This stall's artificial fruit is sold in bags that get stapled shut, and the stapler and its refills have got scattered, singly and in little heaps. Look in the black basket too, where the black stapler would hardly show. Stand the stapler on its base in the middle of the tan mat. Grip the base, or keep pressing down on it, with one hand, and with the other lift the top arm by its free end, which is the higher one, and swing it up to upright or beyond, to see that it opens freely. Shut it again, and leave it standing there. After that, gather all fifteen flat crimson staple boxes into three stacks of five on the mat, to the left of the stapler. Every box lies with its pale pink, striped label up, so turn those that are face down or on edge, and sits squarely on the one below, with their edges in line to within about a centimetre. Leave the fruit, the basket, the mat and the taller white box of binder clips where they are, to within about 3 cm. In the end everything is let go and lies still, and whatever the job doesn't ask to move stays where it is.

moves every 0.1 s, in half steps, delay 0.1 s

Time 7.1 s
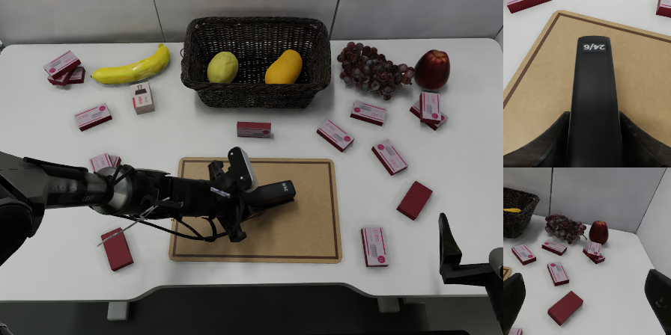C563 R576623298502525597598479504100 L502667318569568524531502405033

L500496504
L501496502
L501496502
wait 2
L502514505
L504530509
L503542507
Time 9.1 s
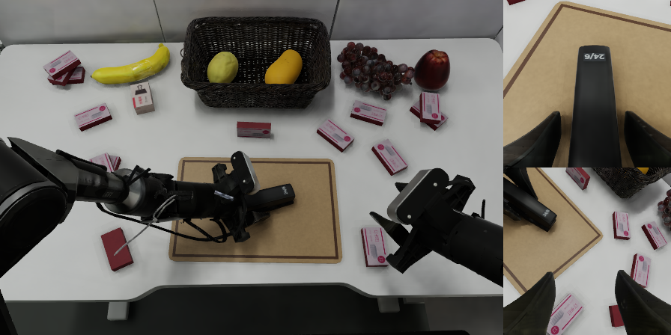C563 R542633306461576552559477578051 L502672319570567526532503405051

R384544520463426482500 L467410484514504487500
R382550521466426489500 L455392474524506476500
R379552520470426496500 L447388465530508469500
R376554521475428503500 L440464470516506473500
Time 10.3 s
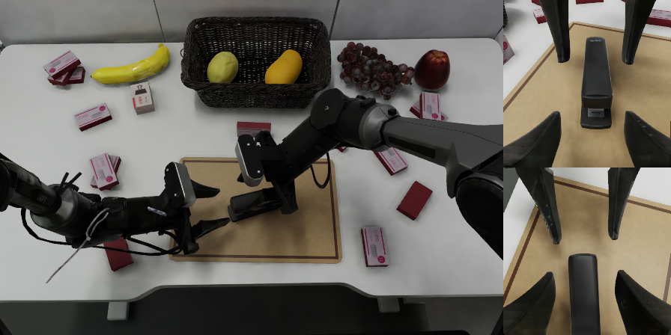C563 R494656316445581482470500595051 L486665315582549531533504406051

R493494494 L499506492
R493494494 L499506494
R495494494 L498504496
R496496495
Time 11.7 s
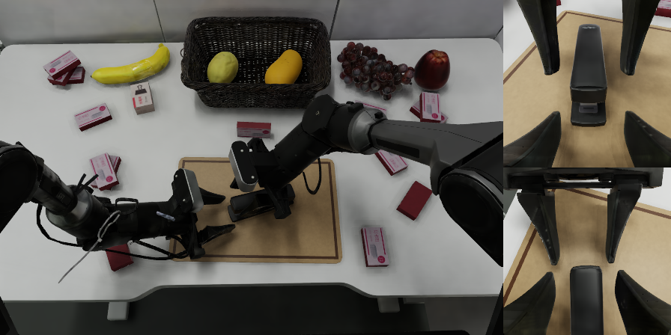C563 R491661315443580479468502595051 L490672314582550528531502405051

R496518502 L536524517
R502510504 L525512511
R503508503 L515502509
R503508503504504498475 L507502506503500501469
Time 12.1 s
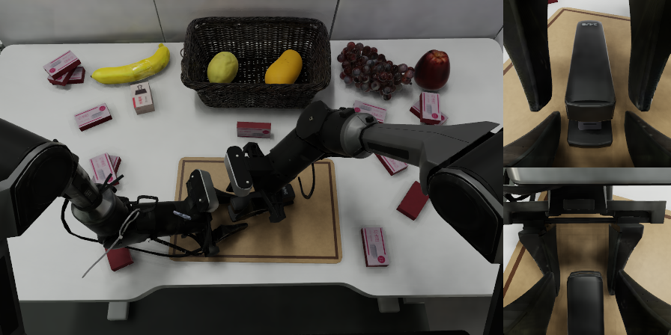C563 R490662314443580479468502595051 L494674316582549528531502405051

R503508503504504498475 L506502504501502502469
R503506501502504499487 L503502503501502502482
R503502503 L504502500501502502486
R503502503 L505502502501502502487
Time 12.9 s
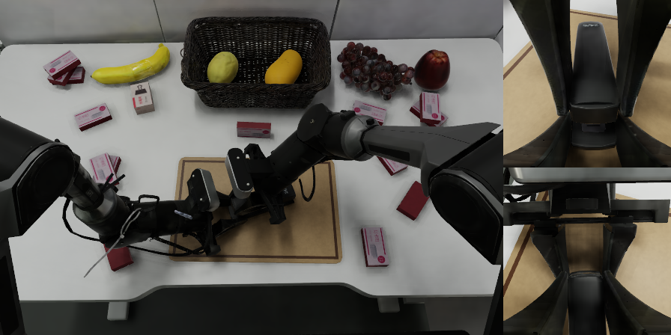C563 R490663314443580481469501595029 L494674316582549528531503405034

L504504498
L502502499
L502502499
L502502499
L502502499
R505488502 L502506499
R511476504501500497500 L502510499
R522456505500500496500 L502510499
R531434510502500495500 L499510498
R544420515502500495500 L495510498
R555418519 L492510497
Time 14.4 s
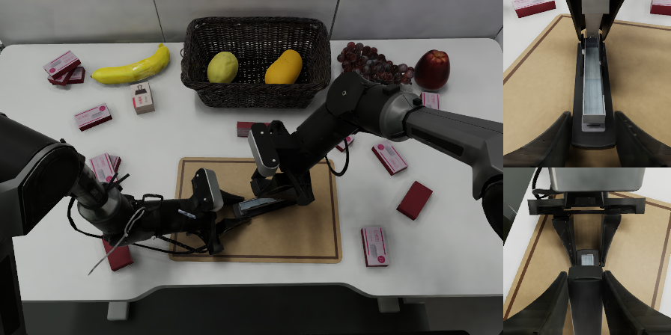C563 R503647318447583481469501595029 L496674317583548528529505404034

R594478537505502491500 L495508498
R598492537504500489500 L495506498
R597508535504500489500 L495506498
R597522535503500488500 L495506498
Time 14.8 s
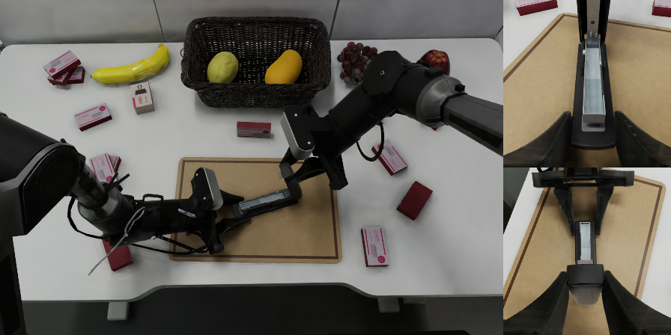C563 R515644322448584483470501595029 L496674317583548528531503405033

R591536531503498488500 L495506498
R585546527505498487500 L497506497
R565546521504496489500 L496506495
R550544514505494491500 L498506495
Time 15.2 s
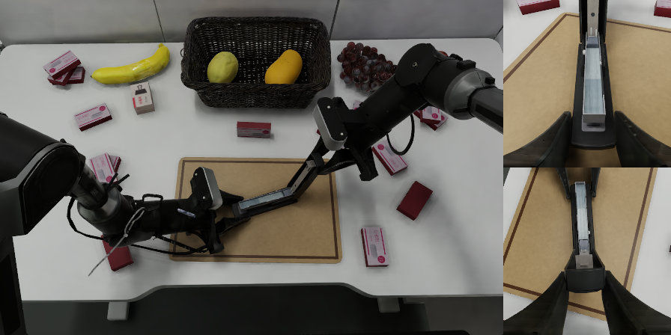C563 R527648327451586485473502596029 L496674317583548529531503405033

R530534508505492491500 L498504496
R520526504504492494500 L498504496
R514520502504492494500 L498504496
R510516502504492494500 L498504496
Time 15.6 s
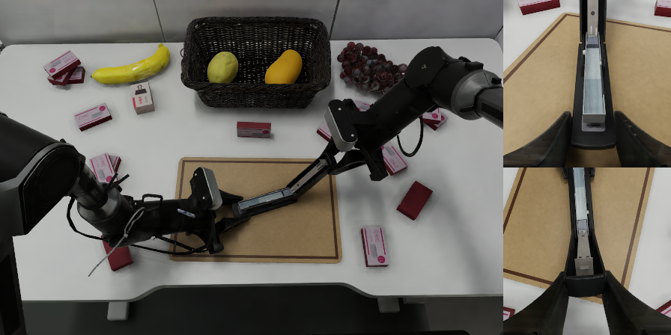C563 R530650328452587485473501596029 L496674317583548529531503405033

R509516500502492495500 L498504496
R506514499503492497500 L498504496
R504510500501494497500 L498504496
R502508499 L500502496
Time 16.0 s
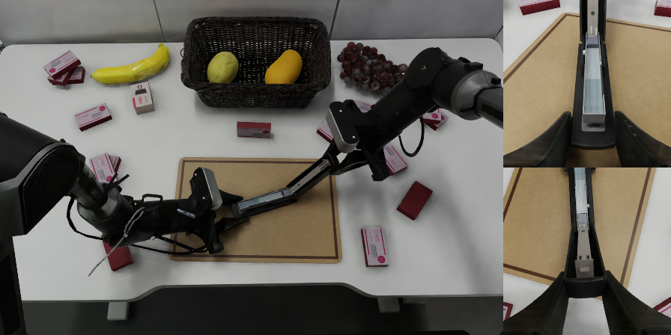C563 R531651328454587486472501596029 L496674317583548529531503405033

R501508497 L500504496
R501506497 L500504496
R501506497 L498504496
R488494492 L500504496
R476484487498496501500 L500504496
R453470479497496503500 L500504496
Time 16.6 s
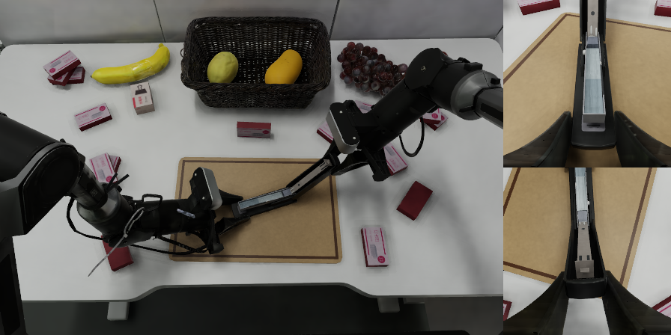C563 R532652328455588486472501596029 L496674317583548529531503405033

R433456473496496506500 L500504496
R411454468496498511500
R398456463492500512500 L501504497
R391468459491502513507 L501504497
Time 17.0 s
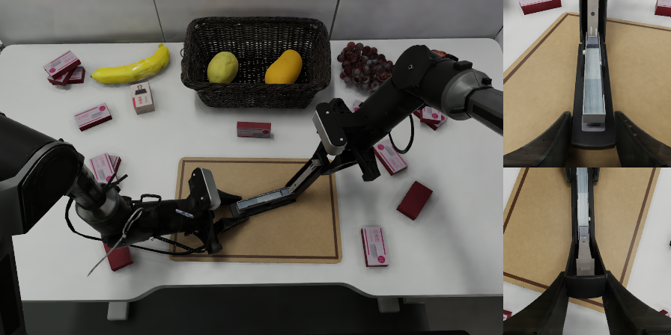C563 R523647326454588486468498595029 L495674317583548529532503405034

R392480461491504513500 L503504497
R398496463492504512500 L504504498
R404508467492504510500 L504504498
R410522471492504512500 L503504497
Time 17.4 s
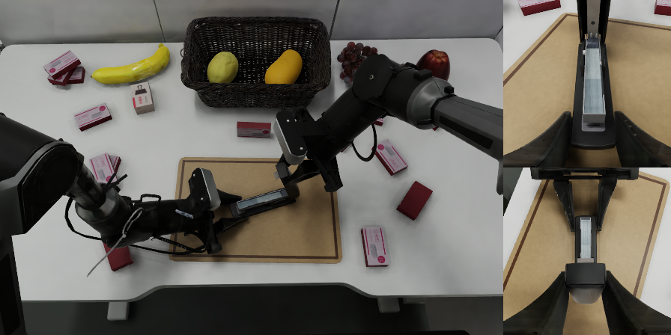C563 R507648320450585483468500595029 L495674317583547529531505405034

R415532473494504511500 L503504497
R425544475494504511500 L503504497
R433552478496502511500 L503504497
R446554483496502511500 L503504497
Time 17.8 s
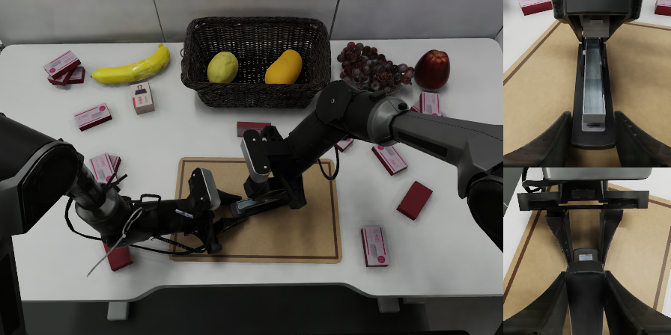C563 R496656316447583483469500595029 L495674317583548529531504405034

R457552487495502509500 L503504497
R472538491494502507500 L503504497
R481528493494502507500 L503504497
R487510495495504504500 L503504497
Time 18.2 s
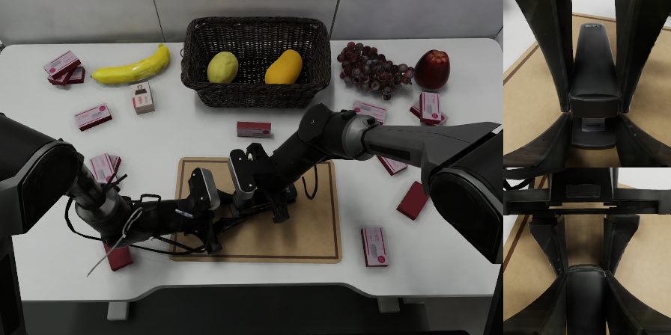C563 R491665315445582482468499595029 L495674317583548530532504405034

R491500495495502504500 L504504498
R491500495495502502500 L504504498
R490498493 L503504497
R491500495 L500504496
R491500495 L500504496
R491498495 L501504497
R491498495 L502504499
R497500499498502501520 L501502497499502503517
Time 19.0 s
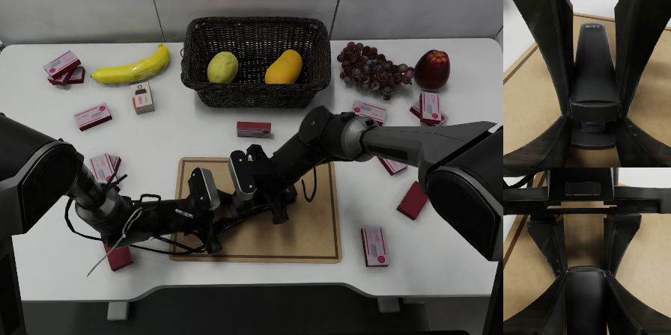C563 R491665315444581482468499595029 L495674317583548530532503405034

R503500503500500500520 L500500496499502503517
R502496504500500500511 L500500496497502503512
R500490500 L501500493
R504474500 L501500493
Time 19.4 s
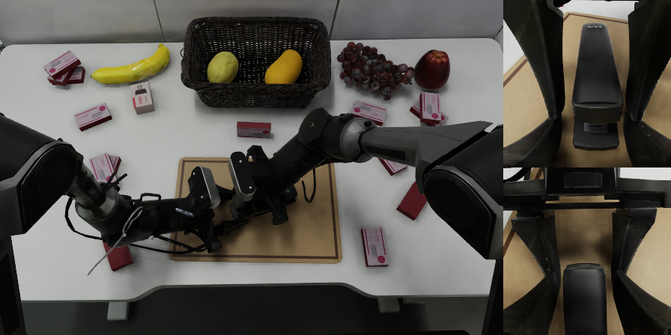C563 R492667316445582483469499595048 L495674318582548530532503405049

R512460501 L502500495
R539436513498510496500 L495484494
R564416526496522491500 L488468492
R593432554493548485505 L460446485501502513500
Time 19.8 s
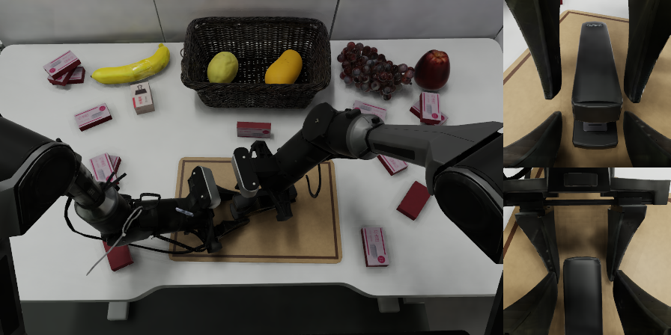C563 R496661318447583487473498596048 L494674317581551528531503405049

R610456577494566483505 L439426482503502521500
R619478593492580488500 L410424506511492534500
R621486603497586493500 L392436529519484546500
R624488604497588499500 L382448565520464548500
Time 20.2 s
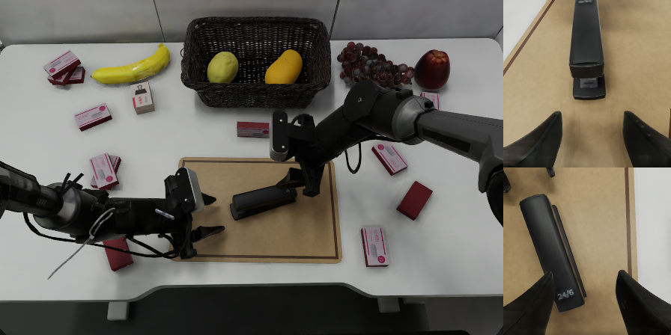C563 R514658333452588504511502599052 L478669314566569530529512405049

R629488600499588503500 L382450593521448546500
R627490587502582504500 L394444614515432533500
R624492575503578503500 L404438627512422521500
R597492555503564503500 L417440621502406505500
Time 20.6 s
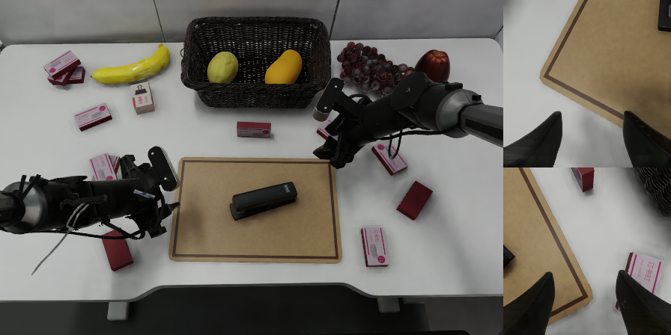C563 R536659348460588524554501584052 L456666328529583548550530419049

R574490541503550503500 L423446610497396497500
R541486523502528504500 L430462578484388485500
R519484513501514502500 L435476551476384476500
R507484506501506502500 L447480518470384468500
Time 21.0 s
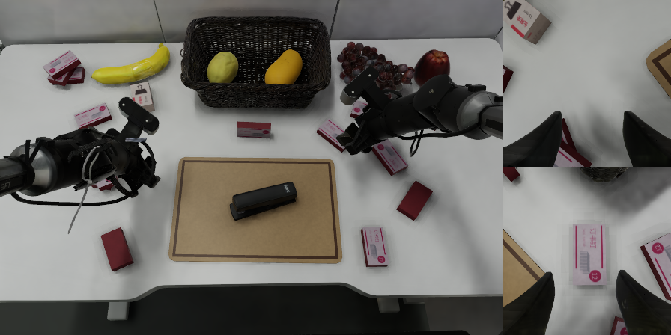C563 R545660353466588532570501571052 L441662339496588547587527458049

R502482505 L450478501467384462500
R501482506 L452468487472388462500
R500482504 L452460482476392462500
R500482504 L461458487489414470500
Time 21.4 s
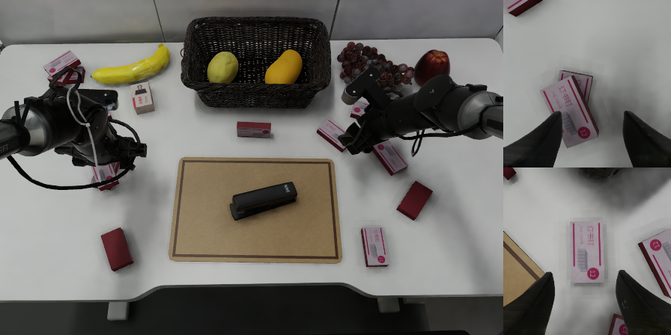C563 R545660353466588532571501570052 L432661333487597519598510514049

R500486504 L467460495496434477500
R501492502 L483466512507460486500
L496466526514478492500
L504466533519490494500
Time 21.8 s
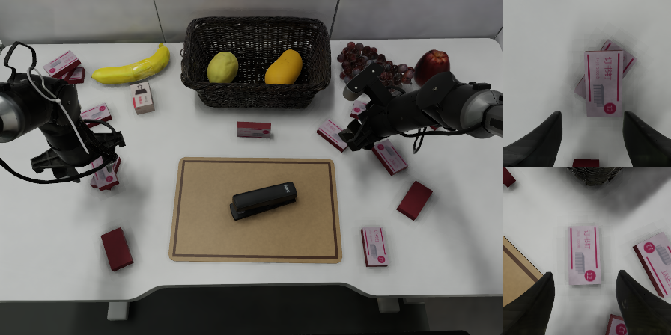C563 R545658354466588534572501570052 L427660328490599506592507539049

L505468535520494495500
L504468538520494495500
L504470538520494495500
L503474531518496496500
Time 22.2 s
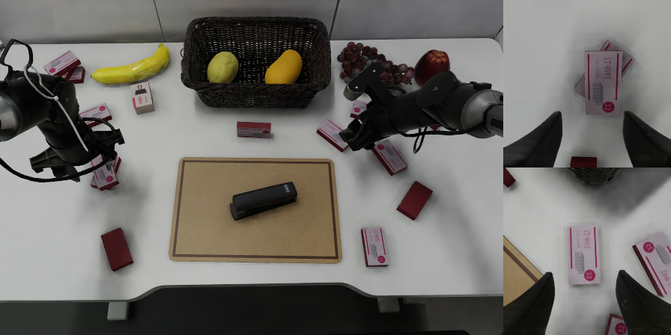C563 R545658354466588534572501570052 L428658329491599508591505540049

L503484521513496499500
L502492514508498499500
L501498506
hold
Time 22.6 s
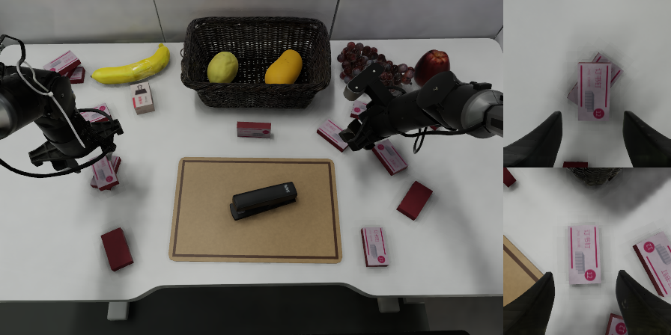C563 R545658354466588534572501570052 L428656332492599513591502542049

hold
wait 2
R490520507
R478538514500498500500
R471562522
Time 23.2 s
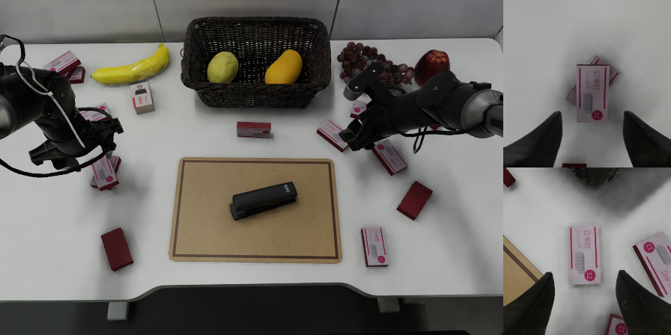C563 R545660354466588533571502570052 L428656332492599514591501542049

R465576529502496499500
R470566525
R477552522
R486530513503500501473
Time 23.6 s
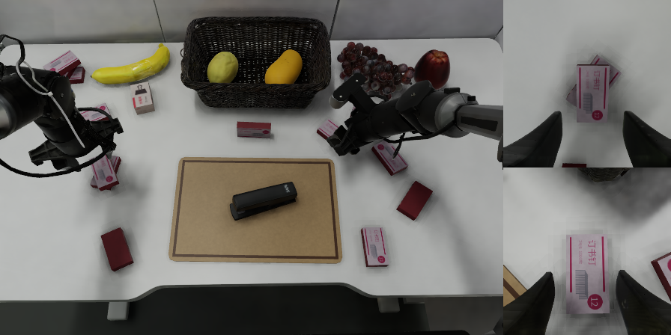C563 R540670357465588532570502571052 L428656332492599514591501542049

R491516509503502501473
R495510504502502499485
R497510503501502497490
R496510502501500497490
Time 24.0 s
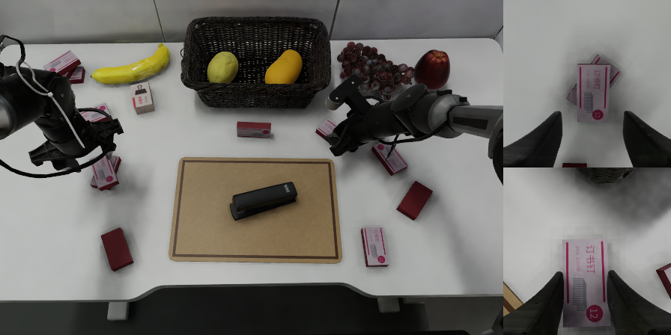C563 R540671358464588533570502571036 L428656332492599514591502542049

R496510502501500497490
R498508501
R500508500
R498490496
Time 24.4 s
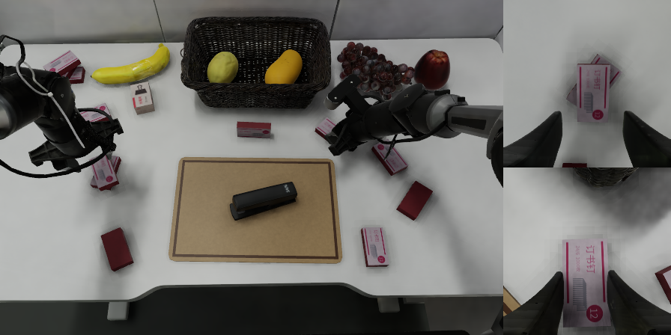C563 R539671359465587534570501571036 L428656332492599514591502542049

R496474495
R462446493501488502490
R430418490504474505490
R386414481507458506490
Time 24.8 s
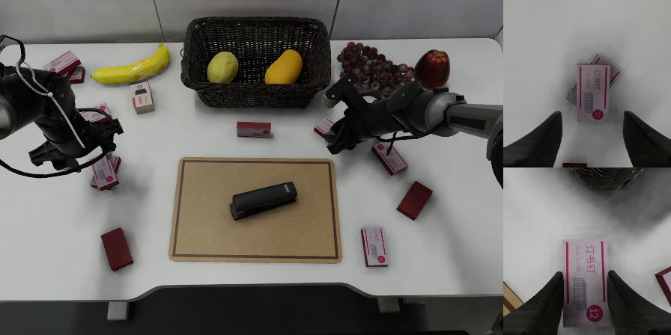C563 R535667359464587533567500574036 L428656332492599514591502542049

R361428469504450505490
R349450452503444503490
R347466444500444500490
R351488434497444499490
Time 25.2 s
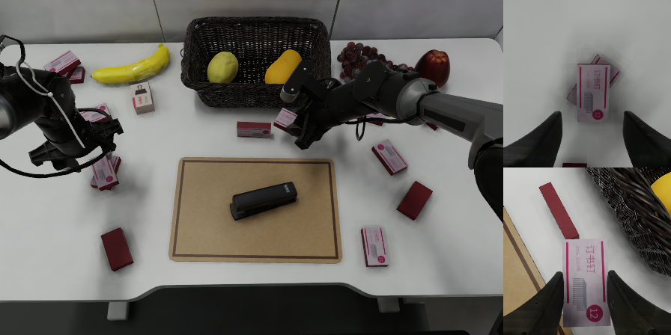C563 R511657354454585524543498590036 L428656332492599514591502542049

R357500427496444495490
R373514424495448494490
R386522422495450494490
R416522437495462494490
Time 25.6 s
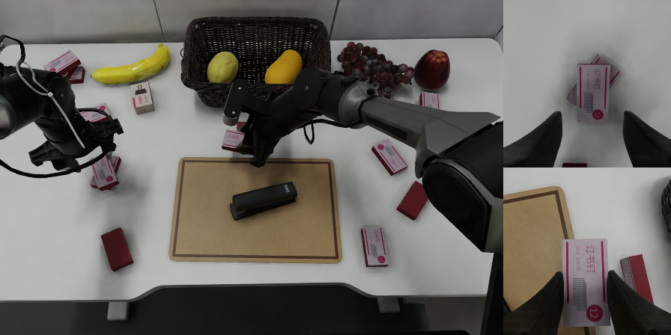C563 R487659342451587509516499599036 L428656332492599514591502542049

R442520449496470495490
R472508471497484497490
R489500485499490498490
R500494496
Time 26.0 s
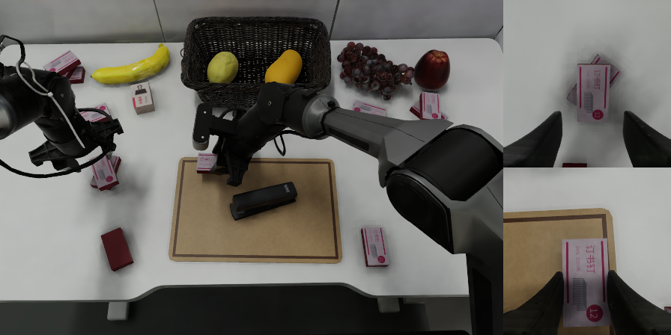C563 R480663336452588502505501600036 L428656332492599514591502542049

R503492497
R503492497
R502492495
R503492497
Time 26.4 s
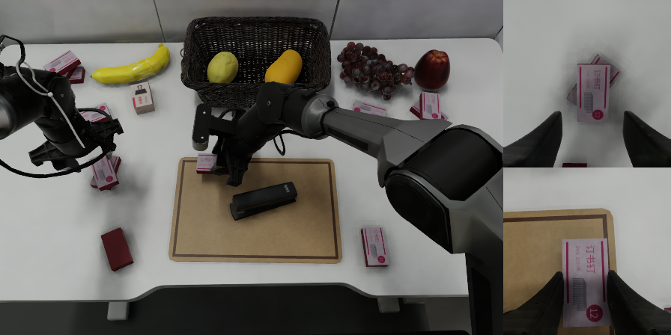C563 R480663336452588501503501600036 L428656332492599514591502542049

R502494499
R500494500
R501494502
R501494502
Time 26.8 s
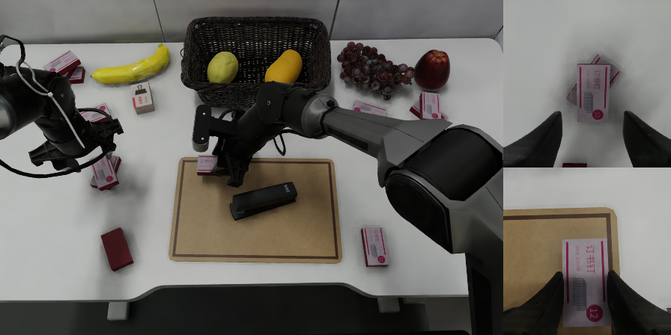C563 R480663335452588500502501600036 L428656332492599514591502542049

R501496502
hold
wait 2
R483504501 L500522504
R463508501501502502490 L497546508500504500500
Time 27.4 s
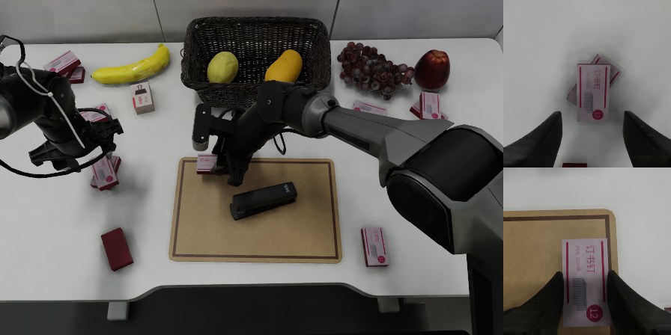C563 R480662336452588501502500600036 L428656332492599514591501542049

R450528501 L496572511
R446548496 L495592509498506501500
R463554495 L497580508
R478550501502504499490 L496564506
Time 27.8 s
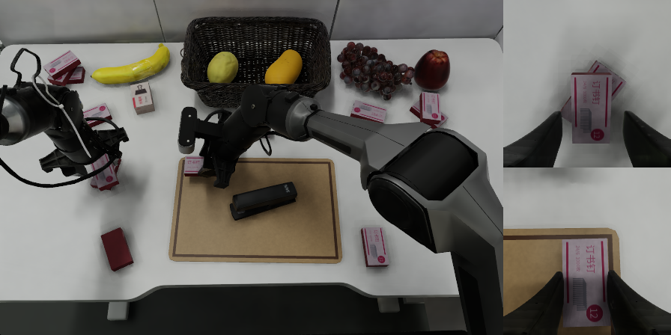C563 R473667335452588500501501600036 L428668334493599515591500541049

R489532505 L497536503499502503475
R494518505 L496520502499502503475
R495512502 L496512500497500503487
R496510500 L497512497496500502489
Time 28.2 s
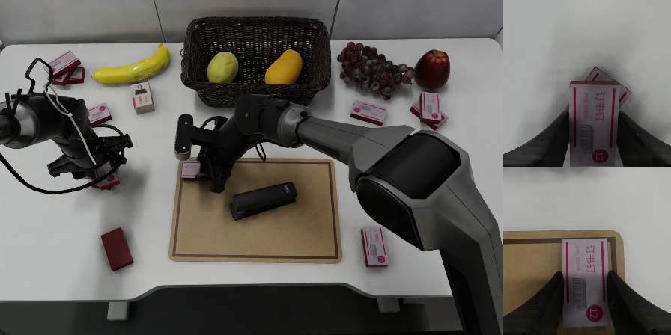C563 R472669336452588502502499600036 L428671334493599516591500541036

R495510498 L497512497496500502489
R496510500 L497512497496502502489
R497510497498502501514 L497510497
R499508498498502501514 L497510497
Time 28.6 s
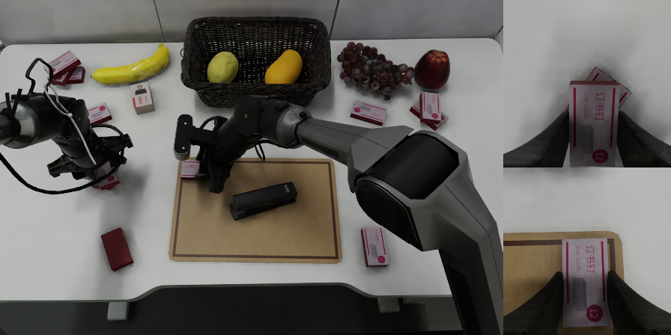C563 R471670336452588502503499600039 L428671334493599516591500541036

R499506498500500500509 L497510497
R501504497 L497510499
R501504497 L497510499
L497510497
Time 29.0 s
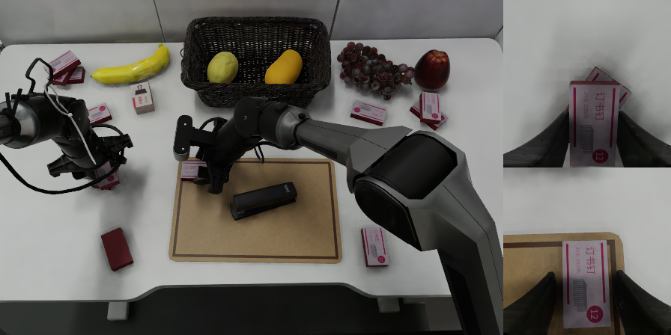C563 R471670336451587502503499600049 L428671335493599515591500541036

R502484499497500499500 L502490495496504502490
R504466498 L506468493496508502490
R538444492490518493500 L528468485492540501490
R572424489484534490500 L551468481490572502490
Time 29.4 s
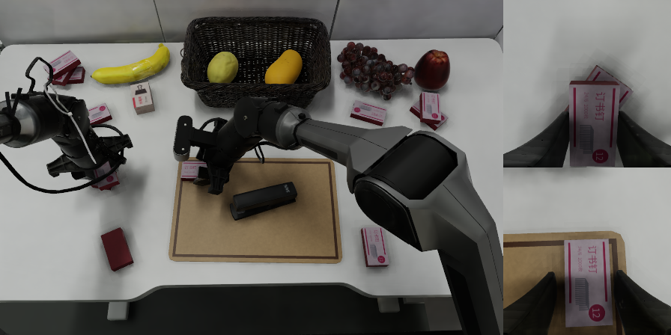C563 R472668335452588502505501600049 L428670333493599513593502536036

R611424478477556484500 L572474480491600500490
R637438468475568478500 L583478480495610498490
R653450459475576478500 L585478479498614496490
R657454453477576479500 L586474481503616497490
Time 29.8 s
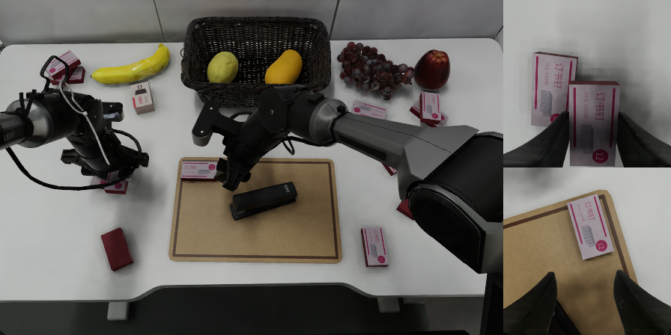C563 R490657330462592505537510592049 L439669330499599510598503479036

R655460445481578482500 L583472475505616496490
R655464440484578483500 L582474472505616496490
R652480433486578484500 L581478465505616496490
R653490431486578484500 L581480461505616496490
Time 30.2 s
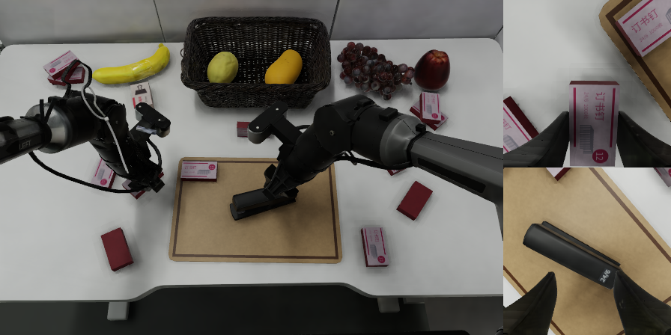C563 R515651320474596510573513567049 L451666327508599509564502423036

R649508426488580483500 L579486457505610496490
R648518424490580483500 L577490456504604494490
R638530422490576483500 L561494461503582492490
R628534424493572484500 L550494469501562493490
